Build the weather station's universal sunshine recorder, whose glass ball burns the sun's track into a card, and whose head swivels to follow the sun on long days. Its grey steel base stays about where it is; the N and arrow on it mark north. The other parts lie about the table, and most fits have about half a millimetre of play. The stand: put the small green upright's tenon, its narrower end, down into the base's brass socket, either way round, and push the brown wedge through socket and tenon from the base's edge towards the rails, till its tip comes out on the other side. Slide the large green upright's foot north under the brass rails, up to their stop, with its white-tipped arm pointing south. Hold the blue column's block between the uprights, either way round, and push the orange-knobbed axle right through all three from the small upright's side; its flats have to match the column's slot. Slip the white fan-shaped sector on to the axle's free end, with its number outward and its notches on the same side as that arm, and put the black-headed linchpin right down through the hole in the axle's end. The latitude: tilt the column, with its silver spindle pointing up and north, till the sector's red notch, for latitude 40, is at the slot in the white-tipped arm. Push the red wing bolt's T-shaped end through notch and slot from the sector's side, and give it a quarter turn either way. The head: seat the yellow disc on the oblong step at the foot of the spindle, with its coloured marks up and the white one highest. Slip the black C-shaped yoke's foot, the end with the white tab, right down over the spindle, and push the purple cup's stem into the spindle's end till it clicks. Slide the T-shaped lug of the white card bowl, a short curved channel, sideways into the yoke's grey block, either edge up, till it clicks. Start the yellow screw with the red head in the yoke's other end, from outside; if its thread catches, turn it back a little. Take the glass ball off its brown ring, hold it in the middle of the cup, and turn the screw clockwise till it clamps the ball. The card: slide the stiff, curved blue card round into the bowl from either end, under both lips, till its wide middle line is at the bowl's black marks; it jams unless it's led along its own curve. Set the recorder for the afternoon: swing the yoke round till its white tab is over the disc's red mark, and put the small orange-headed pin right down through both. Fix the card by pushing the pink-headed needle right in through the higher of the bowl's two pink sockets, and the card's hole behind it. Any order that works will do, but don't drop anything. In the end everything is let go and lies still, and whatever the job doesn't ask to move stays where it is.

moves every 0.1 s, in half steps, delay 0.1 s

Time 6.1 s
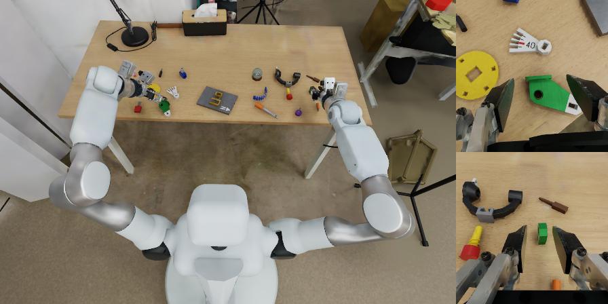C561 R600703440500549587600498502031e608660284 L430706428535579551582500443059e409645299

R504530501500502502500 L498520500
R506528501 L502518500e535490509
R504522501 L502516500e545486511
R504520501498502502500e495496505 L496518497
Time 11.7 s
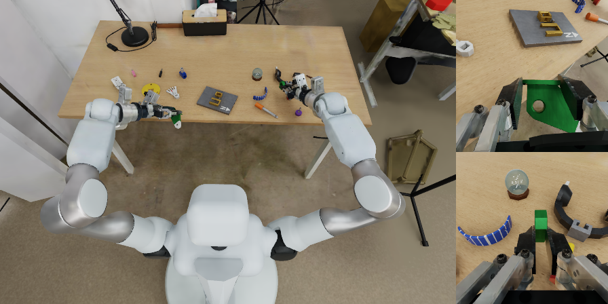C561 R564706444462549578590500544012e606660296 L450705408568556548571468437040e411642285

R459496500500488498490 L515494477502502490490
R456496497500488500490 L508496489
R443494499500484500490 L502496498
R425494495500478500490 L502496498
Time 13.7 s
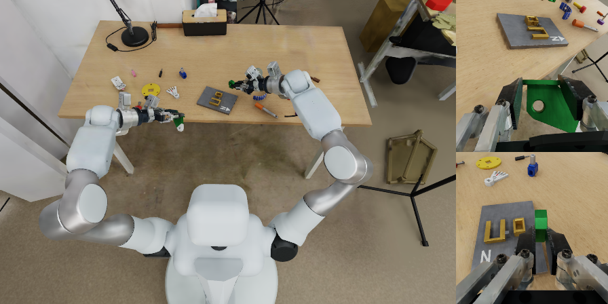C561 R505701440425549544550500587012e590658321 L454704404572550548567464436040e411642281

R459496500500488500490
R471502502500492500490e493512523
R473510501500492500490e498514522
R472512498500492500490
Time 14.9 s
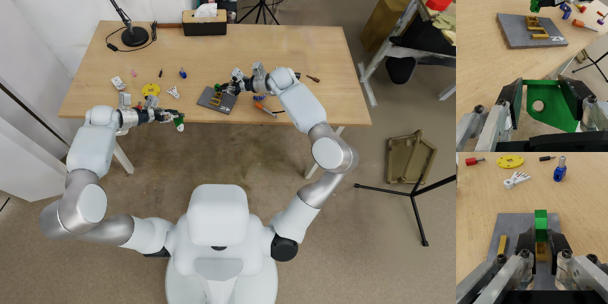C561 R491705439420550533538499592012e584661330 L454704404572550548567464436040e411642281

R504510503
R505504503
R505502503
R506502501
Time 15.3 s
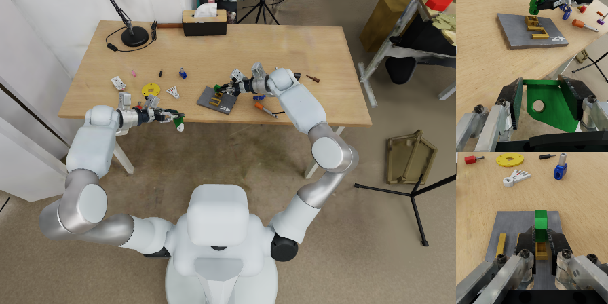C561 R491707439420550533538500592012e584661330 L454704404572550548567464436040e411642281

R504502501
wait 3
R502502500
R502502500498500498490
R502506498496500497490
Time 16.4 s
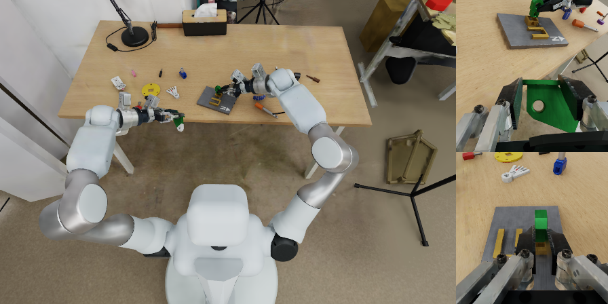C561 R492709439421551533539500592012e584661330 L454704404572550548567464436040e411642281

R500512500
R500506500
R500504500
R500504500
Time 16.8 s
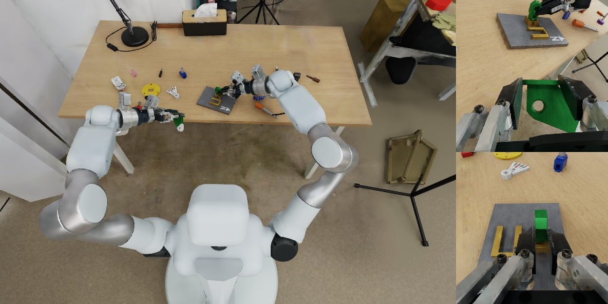C561 R492710439421551533539500592012e585662330 L454704404572550548567464436040e411642281

R500504500
R500504500
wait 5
R502502498
R504502499
R502502498
R499498496
R496498497
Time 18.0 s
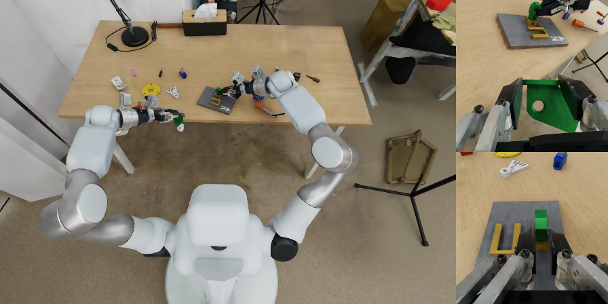C561 R492711439421551533539500592012e585662330 L454704404572550548567464436040e411642281

R495498497
R496498499
R496498501
R498496502
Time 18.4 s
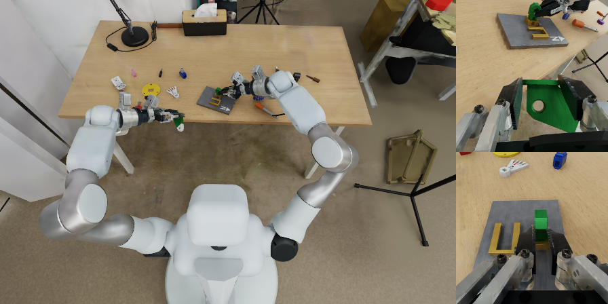C561 R492711439421551533539500592012e585662330 L454704404572550548567464436040e411642281

R500496502
R500496502
R502494500
R500496500
R498496498
R498496498
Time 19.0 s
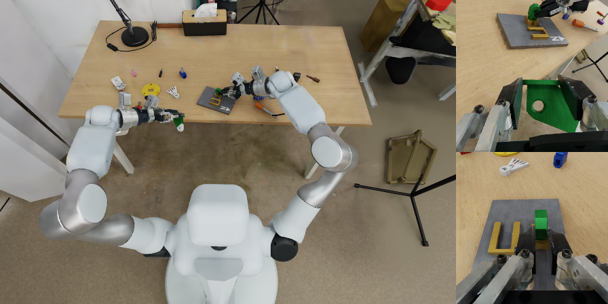C561 R492712439421552533539501592012e585662331 L454704404572550548567464436040e411642281

R498494500
R498492500
R498492500
R498494500
R500494500
R500494500
R498496500
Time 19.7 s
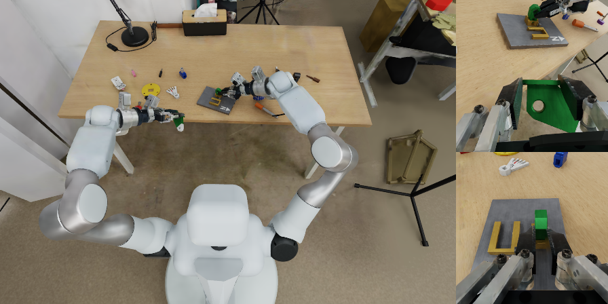C561 R492712439421551533539501592012e585662331 L454704404572550548567464436040e411642281

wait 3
R498506500
R498512500
R498516500
R498514498
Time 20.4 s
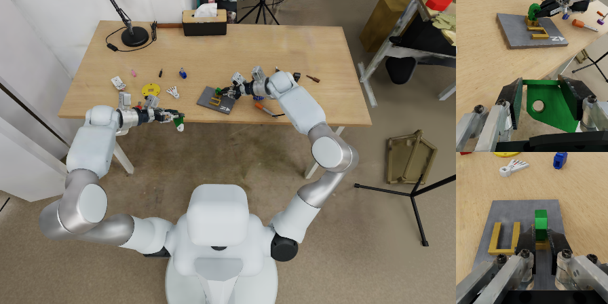C561 R492712439421551533539500592012e585662331 L454704404572550548567464436040e411642281

R498512498
R498510498
R498510498
R498510498
R498508498
R498508498
R498508498
R498506500
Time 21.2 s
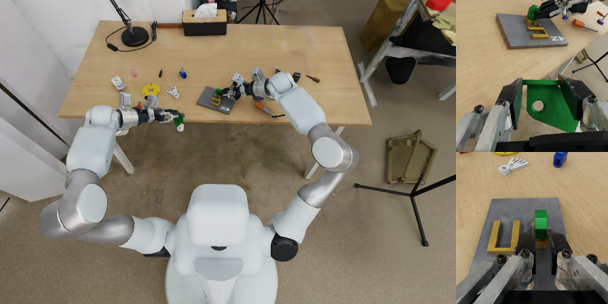C561 R492713439421551533539500592012e585662331 L454704404572550548567464436040e412642281

R498506500
R498506498
R498504498
R498504498
R498504498
R498504498
R498504498
R498504498
R498504498
R498504498
R500502500500500500519 L503496505502506509490
R500500500500500500519 L504492509504510519490
R502500500500500500516 L509484516509514528490
R504500501500500500505 L509482516510516533490
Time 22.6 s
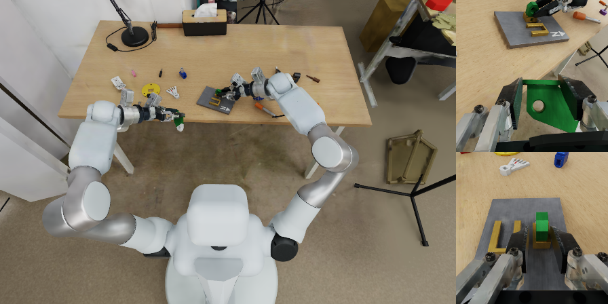C561 R491713439420551533539500592027e585662331 L455704404570555545567471432040e414641283

R522482494 L511480518510518533490
R540466486502500500500 L510478520512518533490e512498519
R534438495507498506500 L509480518510516529490e501500515
R514428501511494508500 L509480516510514522490
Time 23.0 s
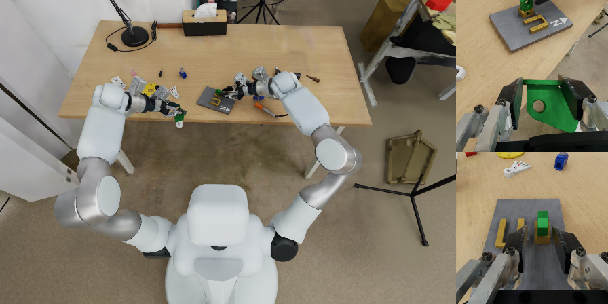C561 R495708437419550532537500593030e587662329 L457701407561568541562491422040e420639287

R503428505513494509500 L507486514508512522490
R503424507514494509500 L507488514508512520490
R500422508514492509500 L508486512508512520490e492504511
R498420510514492511500e506512509 L506488511508512520490e483506511
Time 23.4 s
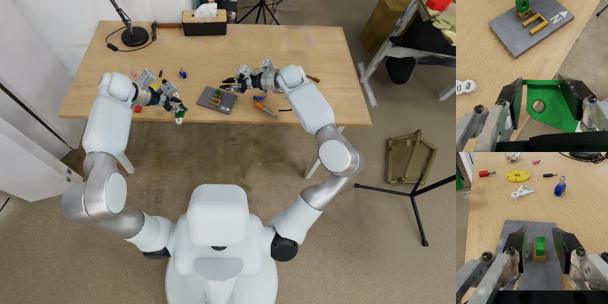C561 R495694437415542531532495595030e589662328 L458699409553575539555505417040e422639289

R500448508509496506500e507510507 L508486510508510512490
R501446506509496508500 L506488511506510511490
R499432506511494508500 L504490511507510518490
R496422507514494511500 L507486514508512520490e498502512
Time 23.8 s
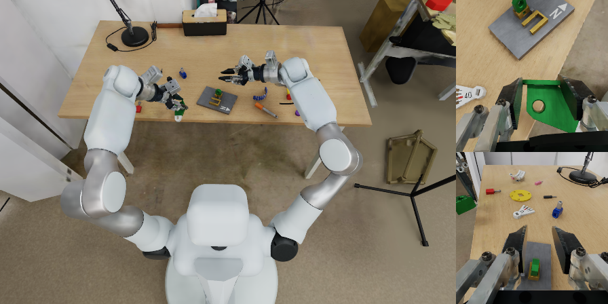C561 R494682437411534530528490595030e589664329 L459698411547579539547514413040e421639291

R496444507511496508500 L507488507505508513490e482506509
R499448506509496506500 L506488509506508509490
R497436505511494508500 L506488511509512516490
R494420507514492511500 L508488512508514520490
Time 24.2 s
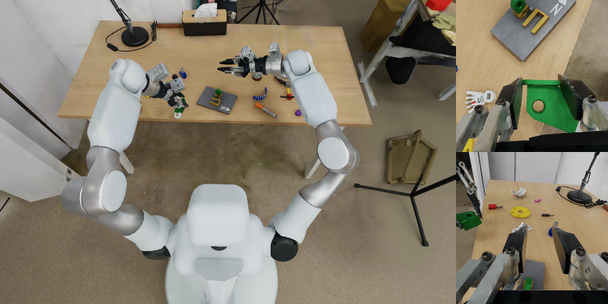C561 R493670438408527528525484596030e587664331 L460696412541583539539523411040e421640293

R500446508509496506500 L507490507505508513490e490504510
R500448508509496506500 L506488511509512516490e483506513
R497434505511492508500e485514525 L509484516512518521490
R498446508509496508500 L512486511509514516490
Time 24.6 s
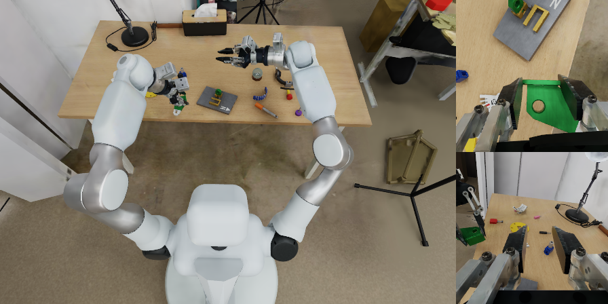C561 R491658438405520525520479596030e584665334 L461695414533585540527532409040e422640295

R503474507505500505500 L508484512508514520490
R504494503 L505484515511518527490e501502516
R505498503 L514480519514522529490e497504516
R505498503 L517478518515522526490
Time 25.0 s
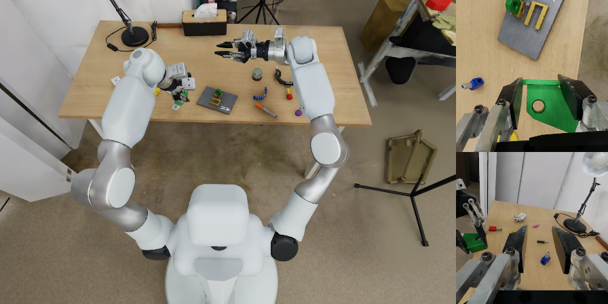C561 R491653439404516524519476595030e583667337 L462692417523587543509542410040e425639297

R505498503 L515480517515522528490
R505498503 L513480517515522528490
L512478519515522528490e500502510
L512478519515524528490e491504513
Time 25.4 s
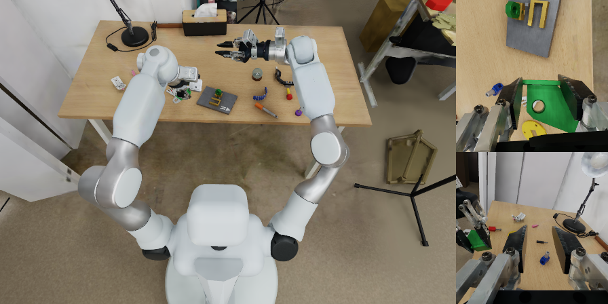C561 R491653439404516524520476595030e583667337 L464689420512587548485550415040e429639298

L517480518513524525490
L513480517515522528490
L515480517517524528490
L515480515515524528490e491502506
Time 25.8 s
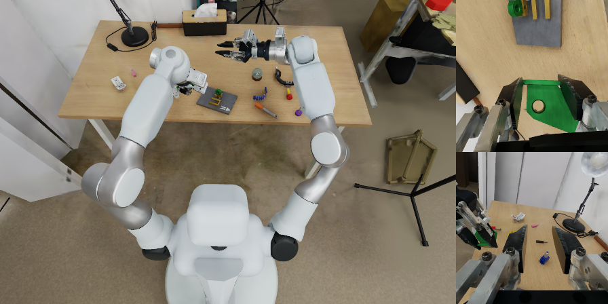C561 R491653439404516524520476595030e583667337 L467686424504583556460552425040e430639300

L513482515515522528490e483504511
L517484516513524525490
L517484516513524527490
L515482515515524528490
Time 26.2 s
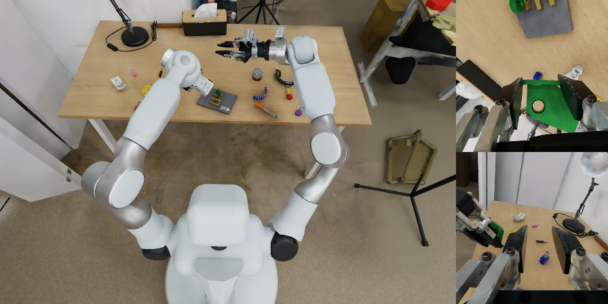C561 R491653439404516524520476595030e583667337 L469682427497577564438549438040e429639300

L515480515515524528490e482504507
L513480515515524528490e473506513
L518486514513524525490
L518486514513524527490
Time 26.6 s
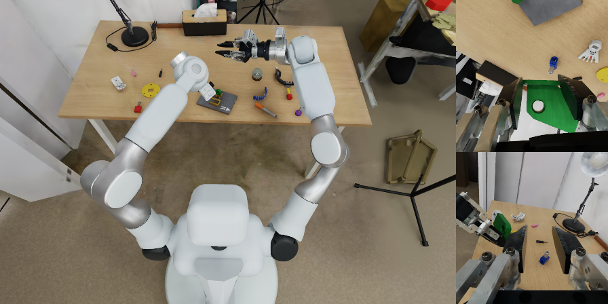C561 R491653439404516524520476595030e583667337 L471678431494569572420540456040e428640301

L515482515514522529490e489504506
L515480515517522528490e480506510
L520486514513524527490
L516488513513522527490
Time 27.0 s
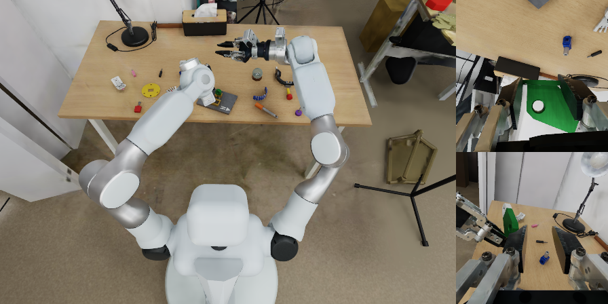C561 R491653439404516524520476595030e583667337 L474674434493559580407525473040e426640301

L515482515517520528490
L513482515516520530490e478508510
L515484515514520529490e472510517
L517488516513522527490
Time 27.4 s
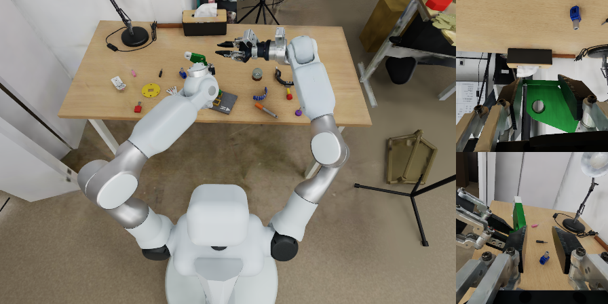C561 R491653439404516524520476595030e583667337 L476670438493548588401506489040e425640301

Re507508504 L519486516515522528490
Re507508504 L513484515517518528490
L505490507511510517490e479508512
L507492506507508514490e476510516
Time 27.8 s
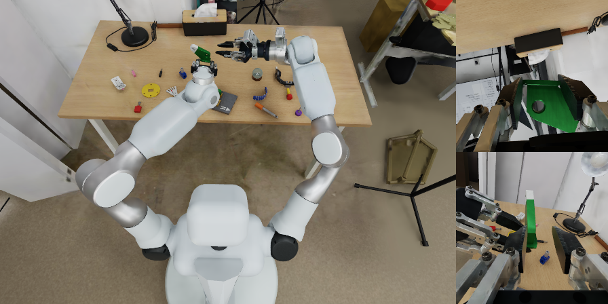C561 R491653439404516524520476595030e584668337 L480667441497537593401486502040e423641302

L508490510509510514490
L513492509509512514490
L507492507506508511490
L505492507508506512490
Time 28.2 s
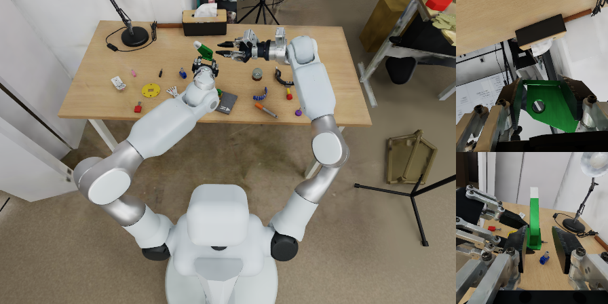C561 R491653439404516524520476595030e584668337 L481666442500532595403477508040e420642304

L506488509509508514490e483510515
L507492507507508514490e478512516
L503498505503504505490
L504500501
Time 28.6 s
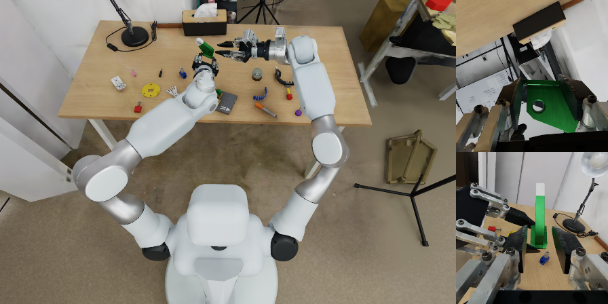C561 R491653439404516524520476595030e584668337 L482664444501527596406467511040e418644306

hold
hold
L502496500
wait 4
R494504501499500504500
R489508504500500510500
R479512504500500512500
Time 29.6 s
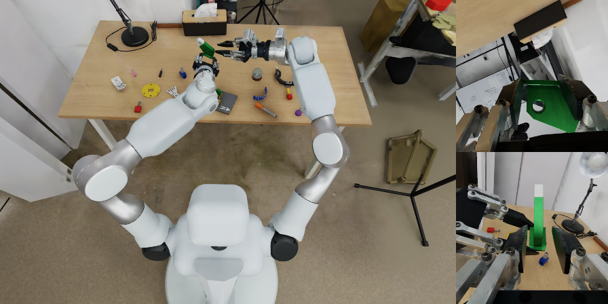C561 R491653440404514525521477595030e584668337 L482664444502527596406467511040e418644307

R473512503498500510500
R478506498
R482504500
R483500503
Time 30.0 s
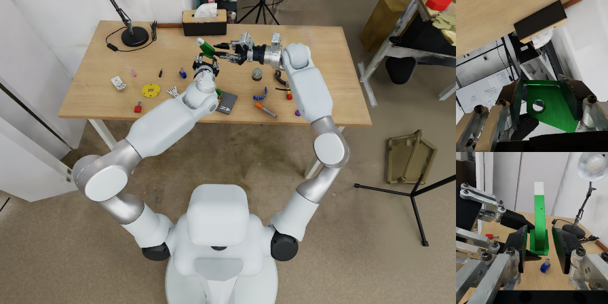C561 R487655441404509525523479595030e586670338 L482664444502527596406467511040e418644307

R479500502
R484500501
R484500501
R483500503
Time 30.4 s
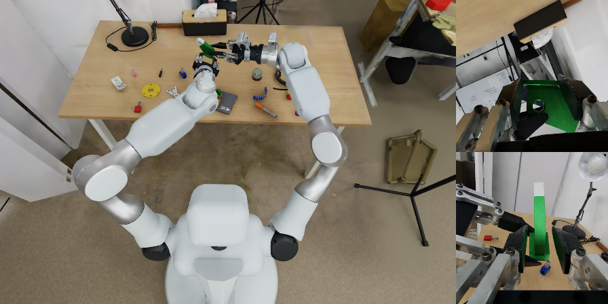C561 R485655441404509525523479595030e584670339 L482664444502526596406467511040e418644307

R484500501
R490500500500498500470
R494500499500498500470
R496500499500500500481
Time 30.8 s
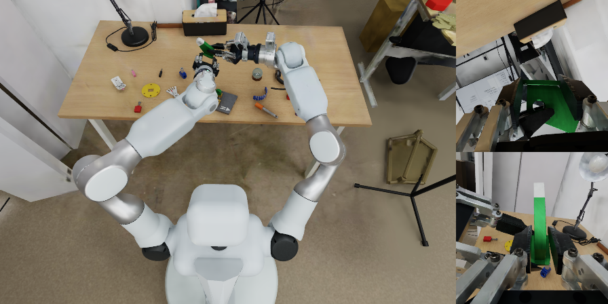C561 R483655442403509525522479595016e583670340 L482664444502526596406467511040e418644307

R496500499500500500489
R496500497500500500489
R496500497500500500489
R498500498
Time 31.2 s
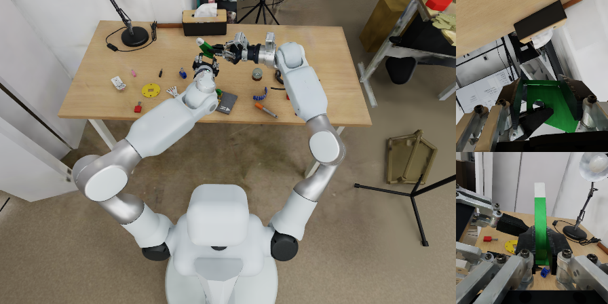C561 R483655442404509525522479595012e583670340 L482664444502527596406467511040e418644307

R498500498
R498500498
hold
L500500498500502500514
L500500498500502500511
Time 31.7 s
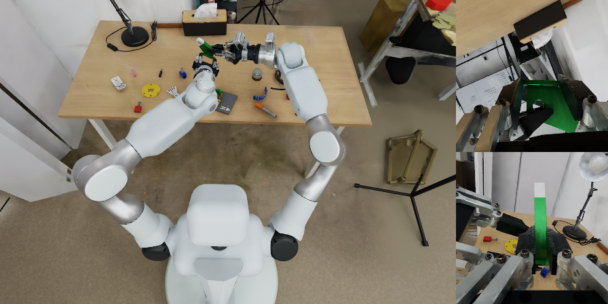C561 R483655442404509525523479595012e583670340 L482664444502526596406467511041e418644307

L500500498500500500508
R502496502
R502496502
hold
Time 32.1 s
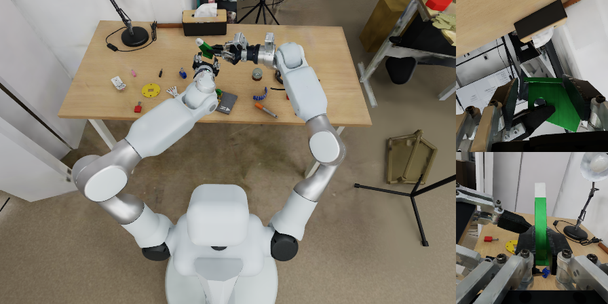C561 R482655442403509525522479595012e583670340 L482664444502526596406467511050e418644306

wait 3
L498498489
L498496481
L500494480
L500498488
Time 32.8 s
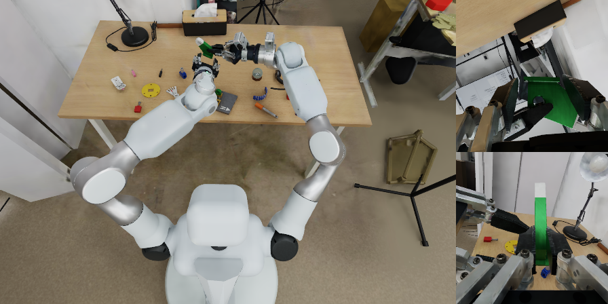C561 R482655442404509525522479595012e583670340 L482663442502526596406467511050e417644305

L500498490
L498498487e485506501
L499496485e484506501
L501500486
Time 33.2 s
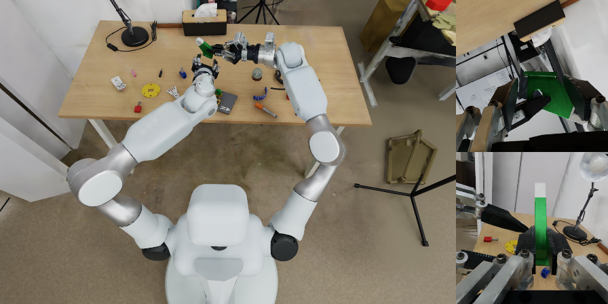C561 R482655442404509525522479595012e583670340 L482662439502526597406467511050e415644304

L500502488
L502500492
hold
hold
